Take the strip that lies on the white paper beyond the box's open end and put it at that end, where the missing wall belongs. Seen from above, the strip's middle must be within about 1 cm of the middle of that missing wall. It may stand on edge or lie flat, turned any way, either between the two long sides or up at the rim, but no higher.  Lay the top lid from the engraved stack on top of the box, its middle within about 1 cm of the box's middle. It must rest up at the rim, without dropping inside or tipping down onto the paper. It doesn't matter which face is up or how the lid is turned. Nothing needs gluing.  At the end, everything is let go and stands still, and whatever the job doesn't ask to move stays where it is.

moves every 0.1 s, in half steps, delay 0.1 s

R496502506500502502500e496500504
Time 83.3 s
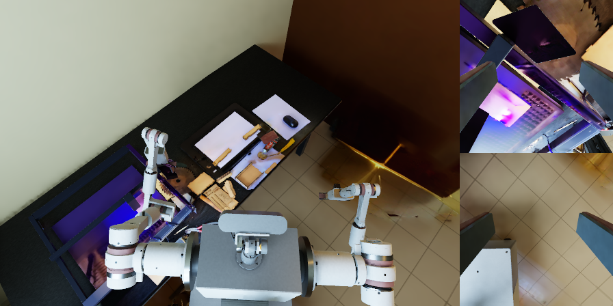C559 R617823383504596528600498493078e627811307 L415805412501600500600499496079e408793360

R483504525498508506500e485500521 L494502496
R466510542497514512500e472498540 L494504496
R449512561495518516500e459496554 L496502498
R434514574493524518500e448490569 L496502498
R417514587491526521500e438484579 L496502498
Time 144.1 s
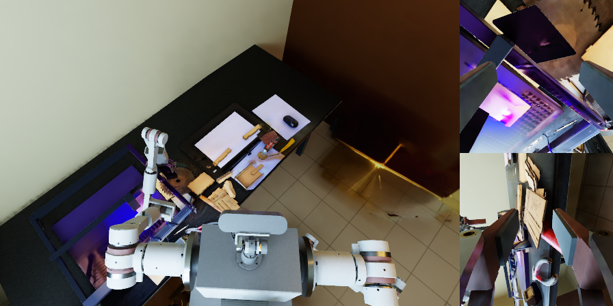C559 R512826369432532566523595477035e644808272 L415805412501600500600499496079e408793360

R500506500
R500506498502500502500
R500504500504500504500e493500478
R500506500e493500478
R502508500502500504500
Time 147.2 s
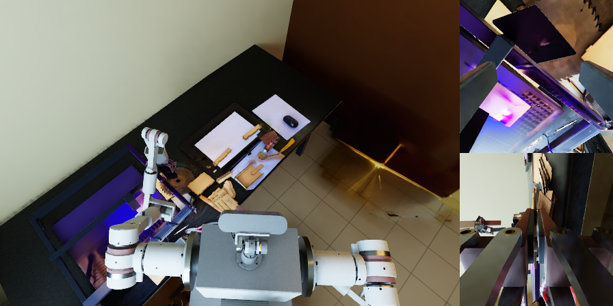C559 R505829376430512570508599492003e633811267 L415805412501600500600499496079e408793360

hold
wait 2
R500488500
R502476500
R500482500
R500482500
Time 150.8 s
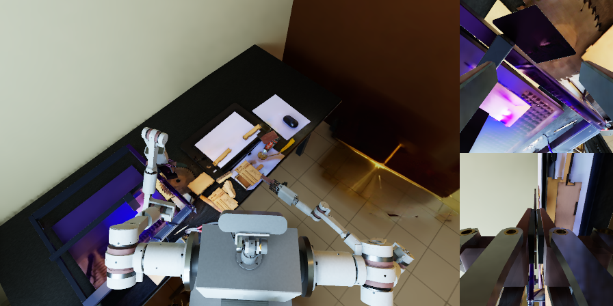C559 R537826416425502567502600498003e654802298 L415805412501600500600499496079e408793360

R502508498e506494506
R502510498
R504508502
R502506500
R502506500
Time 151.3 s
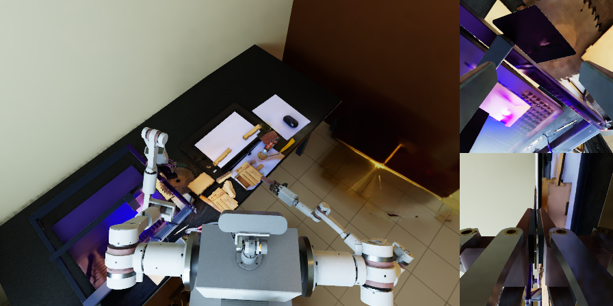C559 R537828415425502567502600498003e654802299 L415805412501600500600499496079e408793360

R502506500
R500504500
R500504500
R500504500
R500506500
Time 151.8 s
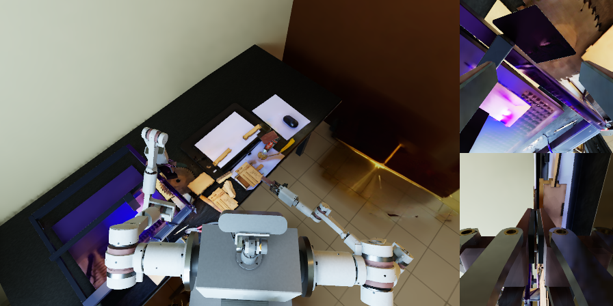C559 R538829415426502567502600498003e654802298 L415805412501600500600499496079e408793360

R500506500
R500506500
R500504500
R500504500
R500506500
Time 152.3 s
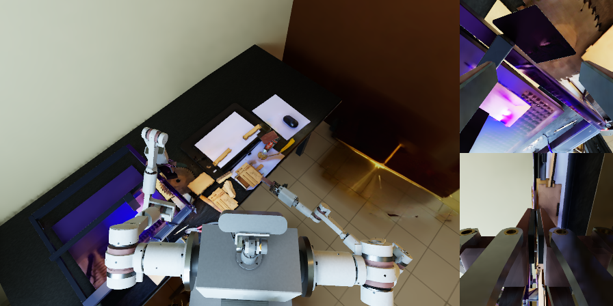C559 R538830415426502567502600498003e653802298 L415805412501600500600499496079e408793360

R500506500
hold
hold
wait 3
R500500498500500500514
R500500500500500500510
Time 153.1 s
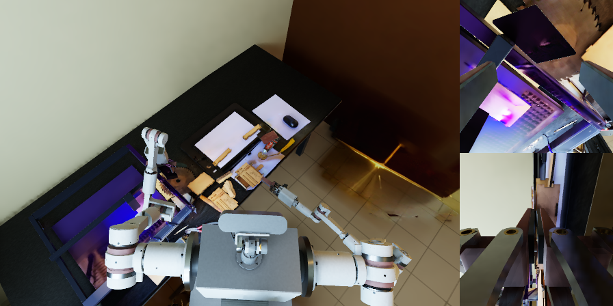C559 R538831415425502567501600499003e653803298 L415805412501600500600499496079e408793360

R500500500500500500517
R502500500500500500511
R500500500500500500507
hold
hold
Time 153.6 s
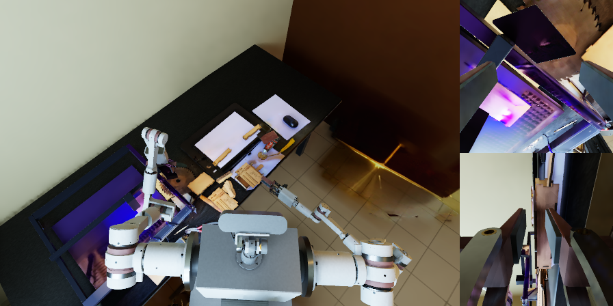C559 R538831415425502567501600498021e653803297 L415805412501600500600499496079e408793360

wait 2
R508500492
R517500483
R521502483
R519496485
R517492485
R515492487
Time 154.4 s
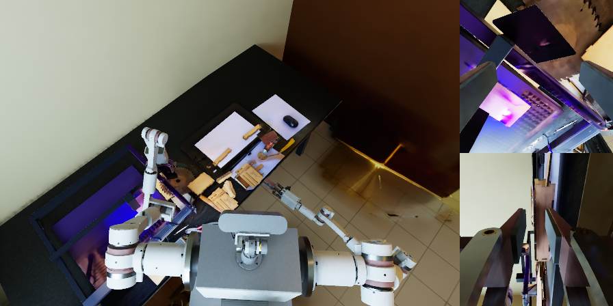C559 R542831412426502567502600498021e656801294 L415805412501600500600499496079e408793360

R513494489
R511494489
R512496491
R510486493500500500509
R508478494500500500509
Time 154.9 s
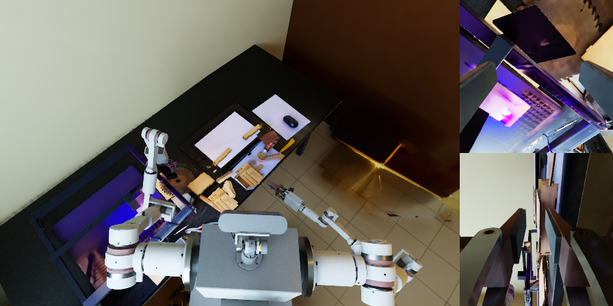C559 R545828408425502567502600499023e660799291 L415805412501600500600499496079e408793360

R508476492500500500506
R510474493
R508478494
R504490496
hold
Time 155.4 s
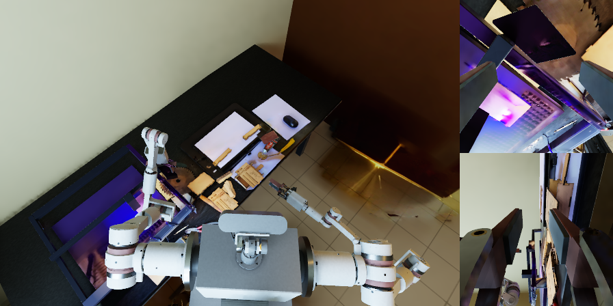C559 R547823407425502567502600499028e663796290 L415805412501600500600499496079e408793360

hold
hold
hold
hold
hold
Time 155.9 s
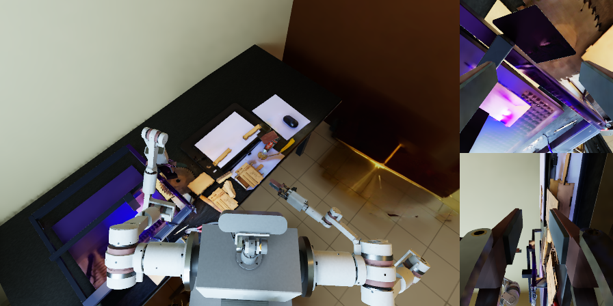C559 R547822407425502567502600499028e664796290 L415805412501600500600499496079e408793360

hold
hold
hold
hold
hold
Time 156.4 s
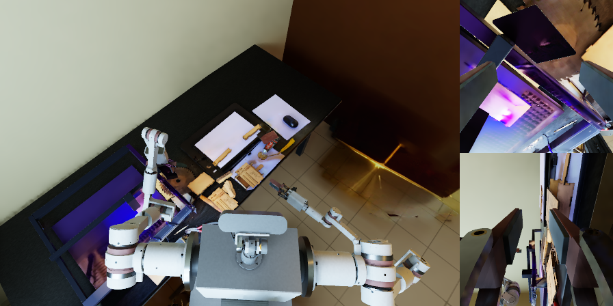C559 R547822407425502567502600499028e664796290 L415805412501600500600499496079e408793360

hold
hold
hold
hold
hold
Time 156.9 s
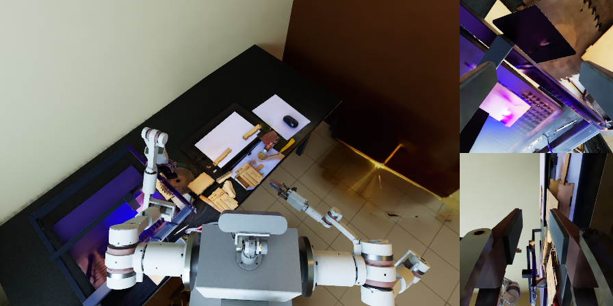C559 R547822407425502567502600499028e664796290 L415805412501600500600499496079e408793360

done
